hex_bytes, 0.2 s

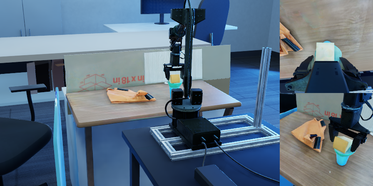R 144 361 1282, -1 100 -1, 98 1 20, 55. Camera 458, 0 32 95, 100 0 0

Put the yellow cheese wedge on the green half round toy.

7CA7F26F68027F6800010
